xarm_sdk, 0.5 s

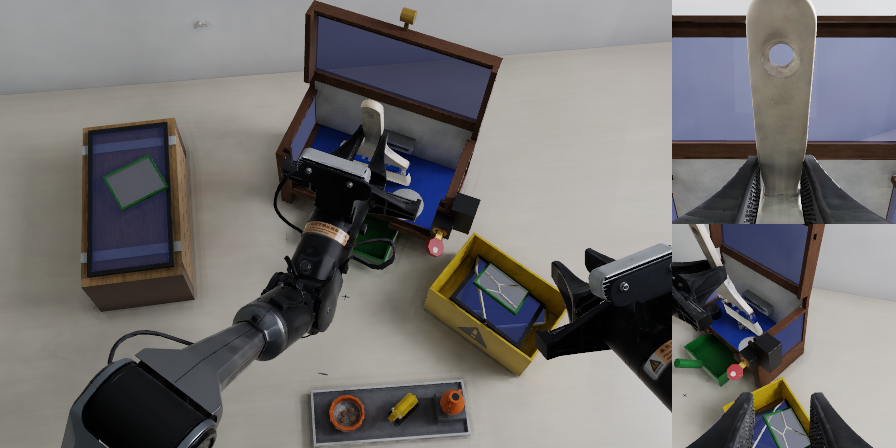R 261 -236 273, 85 22 -48, 24 -97 -1, 30. L 485 -69 190, 88 -47 -3, -47 -88 -2, 23. Camera 4 33 950, 44 -6 -89, -13 -99 0
right.set_servo_cartesian([261.2, -235.9, 273.5, -179.1, -61.4, 13.1])
right.set_gripper_position(258)
left.set_servo_cartesian([484.8, -69.5, 189.7, -145.8, -88.1, -62.1])
left.set_gripper_position(194)

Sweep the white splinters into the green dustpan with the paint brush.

right.set_servo_cartesian([261.2, -235.7, 273.3, -179.0, -61.3, 13.2])
right.set_gripper_position(262)
left.set_servo_cartesian([449.2, -53.1, 188.9, -165.9, -86.7, -42.5])
left.set_gripper_position(0)
